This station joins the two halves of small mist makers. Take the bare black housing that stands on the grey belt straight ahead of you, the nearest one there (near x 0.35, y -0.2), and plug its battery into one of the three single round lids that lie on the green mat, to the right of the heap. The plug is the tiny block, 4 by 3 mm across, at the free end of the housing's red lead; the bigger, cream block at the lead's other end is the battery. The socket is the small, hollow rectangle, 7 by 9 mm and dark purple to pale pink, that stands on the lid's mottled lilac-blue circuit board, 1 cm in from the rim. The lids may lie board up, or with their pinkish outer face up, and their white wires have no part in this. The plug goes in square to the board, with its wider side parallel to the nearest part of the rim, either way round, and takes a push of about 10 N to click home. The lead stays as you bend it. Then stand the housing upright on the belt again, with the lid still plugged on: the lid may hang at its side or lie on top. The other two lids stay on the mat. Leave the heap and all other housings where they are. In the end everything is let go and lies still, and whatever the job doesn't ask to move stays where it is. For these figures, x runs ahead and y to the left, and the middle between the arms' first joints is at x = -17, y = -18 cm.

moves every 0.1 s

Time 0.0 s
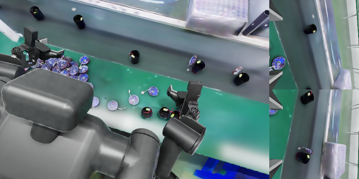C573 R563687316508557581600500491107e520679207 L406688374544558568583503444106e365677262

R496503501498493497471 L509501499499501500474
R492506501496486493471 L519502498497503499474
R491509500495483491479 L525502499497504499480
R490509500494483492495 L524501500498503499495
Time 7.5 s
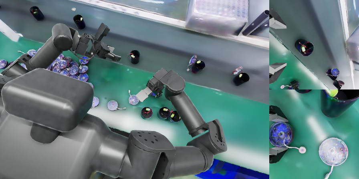C573 R534731320500600500435500576060e567655245 L483705368569571515548470418081e381671319

R501499501500500500460
R501500501500500500460
R501500500500500500460
hold
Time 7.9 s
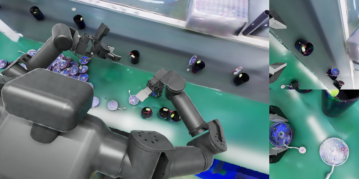C573 R534731320500600500435501576060e567655246 L483705368569571515548470418081e380671319

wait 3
R497485502497504503490 L500499499502502498500
R495470504493507506490 L500498497504503496500
R495464509493508506490 L498499495505504496500
R492469510492510507490 L499499493506505495500
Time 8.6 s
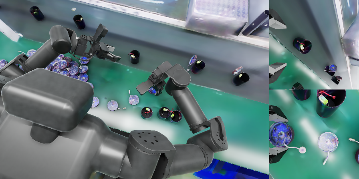C573 R532720320491599489442504582060e568654249 L483703368574566516543473414081e375670317

R490473509490512508490 L499498493507505494500
R489482510489512508490e500495519 L499498491506505493500
R488489510490512509490e500493520 L499498492506506493500
R489492509489512508490 L498499492507506494500
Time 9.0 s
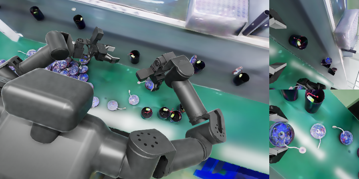C573 R527713324475594476457511589060e567653256 L483701366582556516533478408081e368669314

R488493508488512509490 L499499492507505494500
R487493509488512509490 L499499491506505493500
R488492509489512509490e499492518 L499499491506506493500
R487492509489512509490e501489517 L498499492506506494500
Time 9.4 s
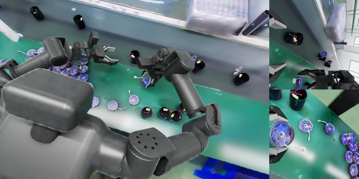C573 R520709327457584467471522593060e564653262 L483699363588545514523485404081e363668311

R492493508488512507490 L499499493506505494500
R488493508488512509490 L499499494506505494500
R487492509488512509490 L498500493506505494500
R487492509488512509490e498493514 L498499493507505493500
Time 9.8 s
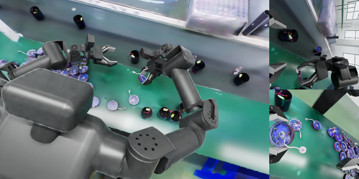C573 R515706330440570462483536592060e562653267 L483697361594534511514493401081e360668308

R487492509489512509490e500490513 L499500492506505493500
R491494508488511507490 L499500493506505494500
R488493508488511509490 L499499494506505494500
R486492508488512509490 L500498493506505493500
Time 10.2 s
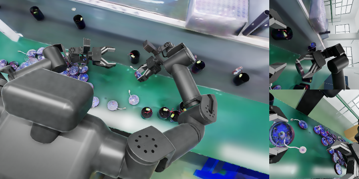C573 R510702333425555463493550587060e561652271 L483695358597523506506502400081e360669306

R488493508488512509490e497498507 L500499493506505493500
R487493508488512510490e498497507 L500499493506505493500
R489494508488512508490 L500499494506505494500
R487494508488512508490 L500499494506505494500
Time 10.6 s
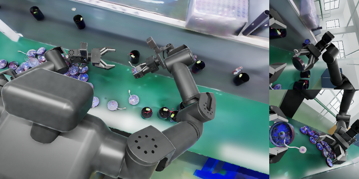C573 R504699337413538469500564577060e559652273 L483693356599512500499512401081e362671304

R487493508488512509490 L500498494507505493500e511510494
R487493508488512510490 L500497494507505493500e512510494
R487493508488512510490 L500497496506505493500
R487493508488512509490e497504500 L500497496506505493500
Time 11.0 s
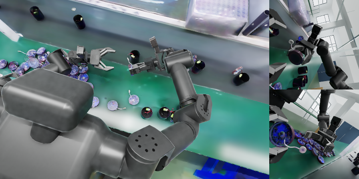C573 R499695340404520481503577564060e557655273 L482691353600502493492522403081e366674303

R488493509488512509490e497504499 L500496496507505493500
R489494508488511509490 L500497495507505493500
R487493508488512510490 L501497495507505493500
R492497504493507506490 L502499497504503496500
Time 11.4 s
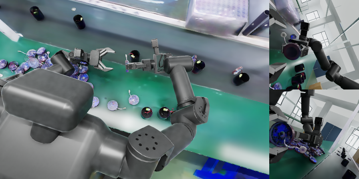C573 R494692344400506495502586551060e555658272 L482690351599493485488532406081e372677304

R494497503495505505490 L502499498503502497500
R492495505493507506490 L500497496504503496500
R492496504492507506490 L501498496504503496500
R495498502496504504490 L501499498502502497500
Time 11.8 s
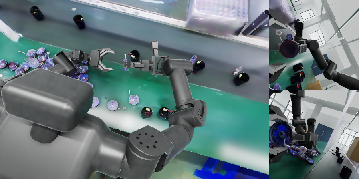C573 R492691346400499503500590543060e554660270 L482689350598489481487538408081e375678304

R496498502497503503490 L501499498502502498500
R495497502496504503490 L501498498502502498500
R495497502496504504490 L501498498502501497500
R495498502496504504490 L501499498502501497500
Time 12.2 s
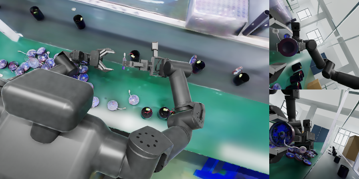C573 R490689347401495509499592538060e553662269 L482688349597486479486541410081e377678305

R495498502495504503490 L501499498502502498500
R496498502496503503490 L501498498502502498500
R497498501498501502490 L501499499
hold
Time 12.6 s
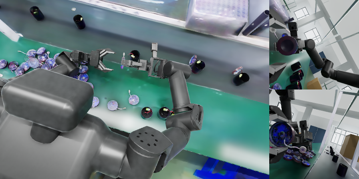C573 R489689347401492513497594534060e552664268 L482688348596485477485543411081e379679305

hold
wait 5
L509500498
L515500497
L516501496
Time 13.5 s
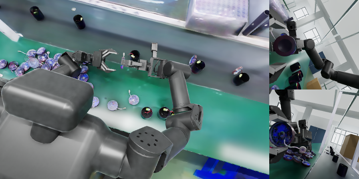C573 R489689347401492513497594534060e551664268 L486688347596484476485543411081e381679305

L508501499
L507501499
L508502499
L508502499
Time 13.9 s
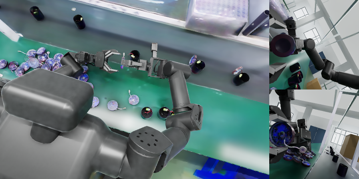C573 R489689347401492513497594534060e551664268 L489688347596484476485543411081e384680306

L506501500
L506501500
L506501499
L506502499
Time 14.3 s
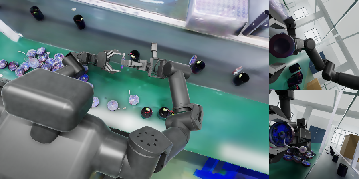C573 R489689347401492513497594534060e551664268 L491688347596484476485543411081e385680306

L505502499
L503501500
hold
hold
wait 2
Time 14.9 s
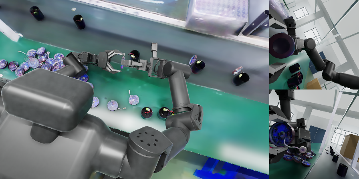C573 R489689347401492513497594534060e551664268 L492688346596484476485543411081e386680306

L500501500500499500460
L500500500500500500460
L499500499500500500460
L500499500500500499460
